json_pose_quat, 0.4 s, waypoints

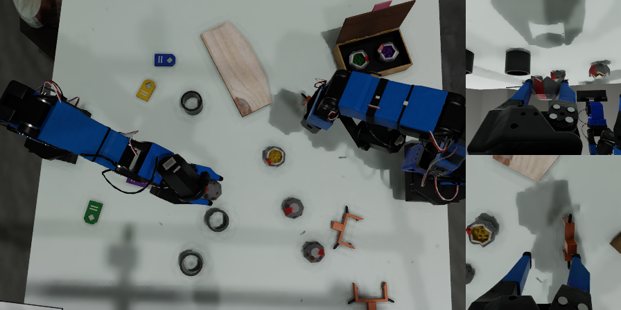R 70 -122 73, -1 -1 -100, 86 -51 -1, 45. L -75 48 60, -24 -78 -58, 95 -30 0, 37. Camera -118 1 722, 16 2 -99, 12 -99 0
{"right": {"position": [0.070, -0.122, 0.073], "rotation": [0.001, 0.870, 0.493, -0.007], "gripper": 0.045}, "left": {"position": [-0.075, 0.048, 0.060], "rotation": [0.272, 0.716, 0.527, -0.370], "gripper": 0.037}}

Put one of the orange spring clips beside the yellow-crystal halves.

{"right": {"position": [0.102, -0.149, 0.074], "rotation": [0.000, 0.856, 0.517, -0.008], "gripper": 0.046}, "left": {"position": [-0.050, 0.009, 0.056], "rotation": [0.302, 0.679, 0.559, -0.367], "gripper": 0.000}}
